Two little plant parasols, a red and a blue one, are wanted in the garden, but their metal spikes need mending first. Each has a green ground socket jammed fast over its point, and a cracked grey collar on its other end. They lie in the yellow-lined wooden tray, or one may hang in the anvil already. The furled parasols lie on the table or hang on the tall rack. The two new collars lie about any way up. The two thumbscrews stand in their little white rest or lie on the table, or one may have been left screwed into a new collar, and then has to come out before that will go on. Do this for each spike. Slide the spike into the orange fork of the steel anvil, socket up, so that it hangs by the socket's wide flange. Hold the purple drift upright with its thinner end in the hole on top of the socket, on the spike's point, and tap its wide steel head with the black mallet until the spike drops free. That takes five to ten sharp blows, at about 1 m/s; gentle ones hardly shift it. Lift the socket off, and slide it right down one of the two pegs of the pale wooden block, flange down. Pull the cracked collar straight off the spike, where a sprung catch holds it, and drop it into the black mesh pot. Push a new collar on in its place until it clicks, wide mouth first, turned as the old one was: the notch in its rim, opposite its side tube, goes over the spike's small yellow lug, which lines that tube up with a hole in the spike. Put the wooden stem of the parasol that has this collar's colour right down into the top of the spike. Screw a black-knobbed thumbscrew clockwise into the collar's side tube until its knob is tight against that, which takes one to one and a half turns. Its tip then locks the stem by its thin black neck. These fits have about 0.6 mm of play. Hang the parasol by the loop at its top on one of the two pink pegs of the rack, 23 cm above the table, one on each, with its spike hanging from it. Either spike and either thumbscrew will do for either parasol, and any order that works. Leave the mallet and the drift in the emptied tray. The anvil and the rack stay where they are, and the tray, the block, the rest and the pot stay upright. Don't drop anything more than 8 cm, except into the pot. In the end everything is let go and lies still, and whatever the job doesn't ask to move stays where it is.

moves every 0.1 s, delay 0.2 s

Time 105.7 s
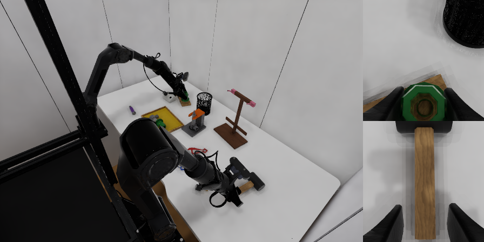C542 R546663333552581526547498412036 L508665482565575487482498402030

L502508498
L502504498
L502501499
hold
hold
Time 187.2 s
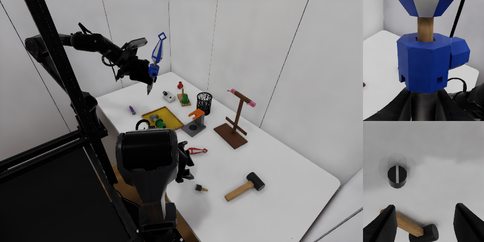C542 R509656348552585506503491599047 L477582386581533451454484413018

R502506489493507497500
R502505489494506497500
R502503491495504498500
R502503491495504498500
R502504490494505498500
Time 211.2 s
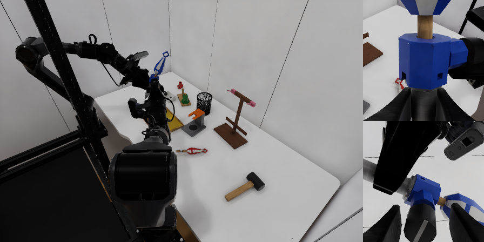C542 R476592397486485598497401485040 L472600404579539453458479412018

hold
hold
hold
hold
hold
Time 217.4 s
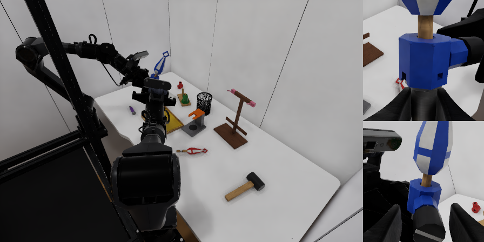C542 R475592398491491599598517510039 L472600404579539453458479411018

R500502498506507455500
R500503498503504478500
R500503498501501495500
R500504498
R500505498
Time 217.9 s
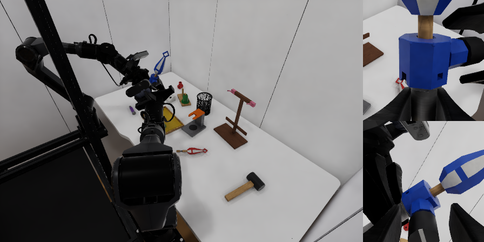C542 R475591398492488599585448501039 L472600404579539453458479411018

R500504498
R500503499
hold
hold
hold
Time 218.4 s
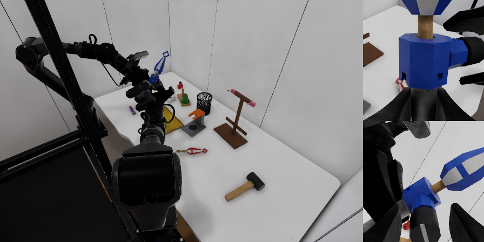C542 R475592398492488599585447500039 L472600404579539453458479411018

R499501500499500501461
R500501500499500500461
R500501500499500500477
R500501500499500500479
R500501500500500500479
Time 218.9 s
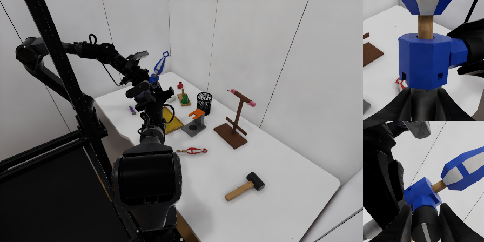C542 R475592398492488599586448500022 L472600404579539453458479411018

R500501500500500500479
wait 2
R499500501496499499490
R499500502493497498490
R499500502491495511490
R499500501492494524490
R498500501492494533490
R499500501493495537490
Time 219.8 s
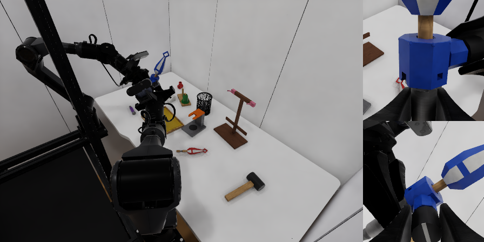C542 R475592398490493599589455506022 L472600404579539454459479411018

R499500501493495536490
R499500501493495535490
R498500501493495533490
R498499501494495533490
R498500501494495533490
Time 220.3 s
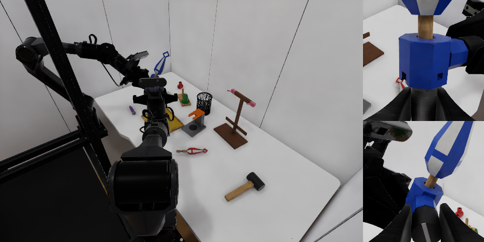C542 R475592398488495599599507513022 L472600404579539454459479411018

R498500501494495533490
R498499502494494533490
R498499502495494533490
R498499502495494533490
R497499502495495532490
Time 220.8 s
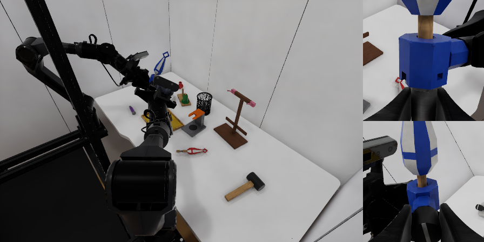C542 R475592398485496599585551515022 L472601404579539453458479412018

R497499502496495532490
R498499501496495533490
R498499501496495533490
R497499501496494533490
R497498501496494533490
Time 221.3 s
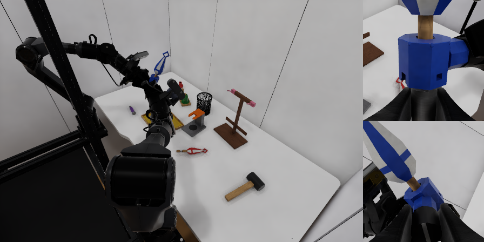C542 R475592398483495598545589513022 L472600404579539454459479411018

R497498501496494533490
R497498500496495533490
R497498500496495533490
R496497500498496522490
R496497500500497513490
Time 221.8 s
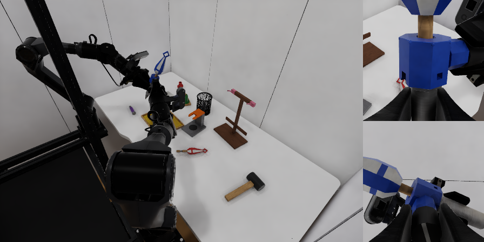C542 R475593399481493598498600507022 L472600404580539454459479411018

R500500500500500500490
R500500500500500500490
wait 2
R500500500499499504490
R499500500498499508490
R500500500499499507490
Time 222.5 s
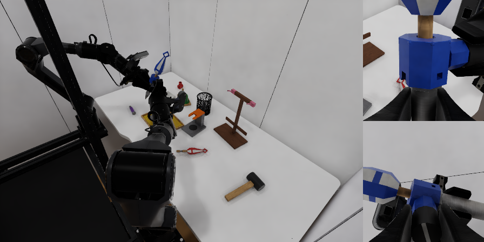C542 R475593399481492598484599505022 L472601404580539454459479411018

R500500500499500505490
hold
hold
L500500500500500500524
L500500500500500500524
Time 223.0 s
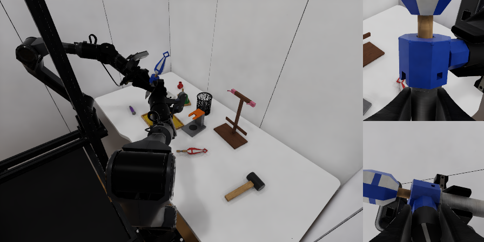C542 R475593399481492598480598504022 L472601404580539454459479411018

L500500500500500500517
R500496500 L499503501
R500494500 L499503501
R500494500 L499503501
R500495500 L499503501
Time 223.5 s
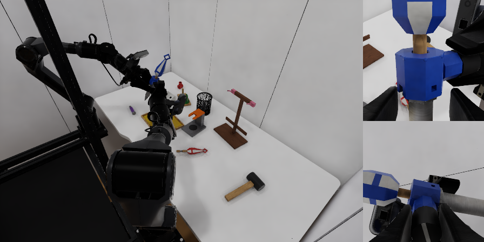C542 R475594399481494598477597501022 L473600404580538454459479411040

R500495500 L496502503
R500495500 L494500506500499501500
R514493494506505498490 L492500506
R528492489511511497490 L491500506
R539498493510517497490 L490500505
R544504499508521498490 L489500506
R543513509502521498490 L489500505
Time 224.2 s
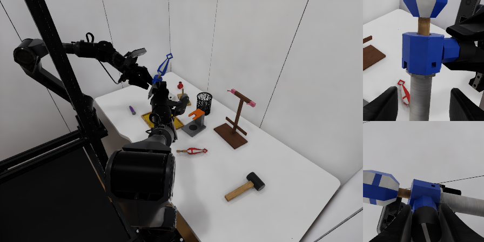C542 R478593398485490598479598506022 L471598406580538454459479411040

R540522515498520498490 L489500505
R532522515496516498490 L491500504
R529522516495516498490 L492500504
R528521518495516498490 L492499505
R522516515497513498490 L494499504
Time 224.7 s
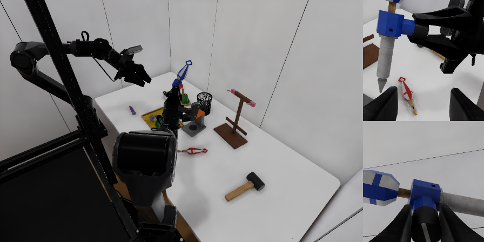C542 R495600401513489598485598513022 L467596408580538454459479411040

R523519513496514498490 L495498504
R524522513495515497490 L496496505501500500500
R520518511495513497490 L497496505
R523520508495514497490 L500496505502499499500
R526522507494516496490 L502495507
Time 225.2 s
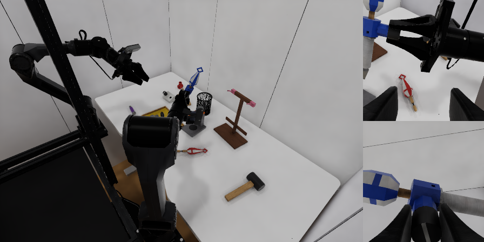C542 R506610407534497594490599507022 L465596409580538454459478411040

R529523505493518495490 L506493509502498498500
R530523503492519495490 L509492511502498497500
R531522500492519495490 L512492511502498496500
R532522498492519494490 L513490512502497496500
R533522497491519494490 L515491512502497496500
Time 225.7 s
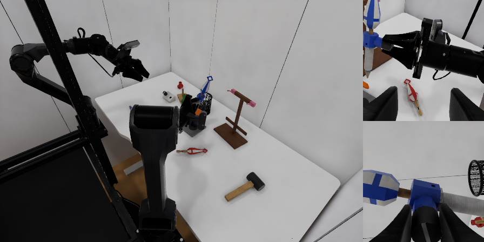C542 R517620409555504583495600498022 L465592411582537456460482410040

R533522496490519493490 L517490514502496496500
R530521500489517494490 L513494511501497497500
R526519503489514495490 L508497508
R522517505490511496490 L505499505
R515511504493508497490 L504500505
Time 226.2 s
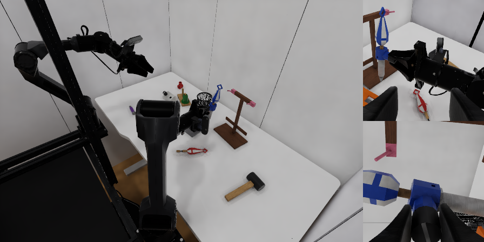C542 R529630409575510566501599484022 L470590415584534458461485409040

R511509505495505498490 L504500505
R508508507496502498490 L504500504
R507508507496501498490 L503500504
R506508507496501499490 L502499503
R505507507496501499490 L501499502
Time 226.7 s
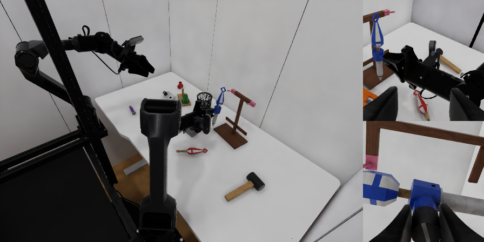C542 R534635411581513558502597475022 L470590415584534458461485409040

R505507506496501500490
R505508506496500500490
R504508506497500500490
R503506504
R502504503
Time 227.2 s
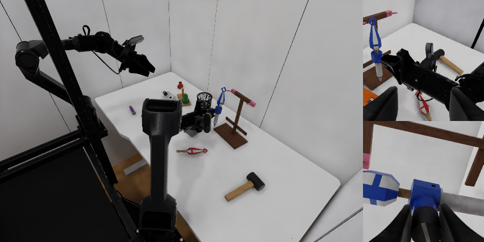C542 R536637414582514556503596472022 L471589416585534459462485409040

R502503501
R502502501
R501503501
R501503501
R501502501
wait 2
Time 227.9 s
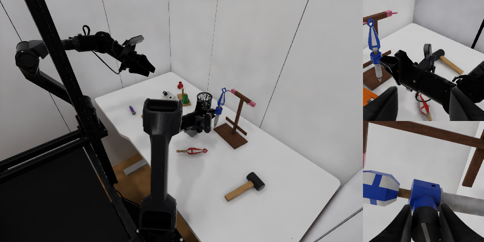C542 R536638414582515555502596471022 L471589416585534459462485409040

hold
hold
hold
hold
hold
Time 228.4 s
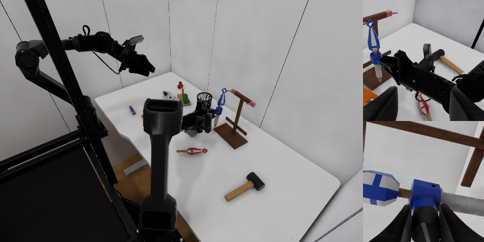C542 R537639414582515555502595470022 L471589416585534459462485409040

hold
R502500501499499501490
R504499502499497501490
R506500503
R506499504
R506499503
R506500504
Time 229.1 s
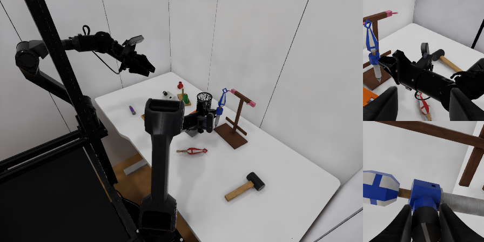C542 R538640415580517557503595468022 L471589416585534459462485409040

R506501504
R505503504
R506503504
R506503504
R507503505
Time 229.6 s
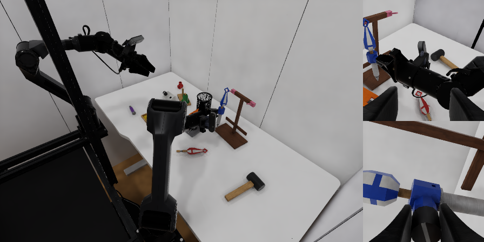C542 R540640417580517557503595468022 L471589416585534459462485409040

R507503505
R507503505
R507503504
R507502504
R506502504
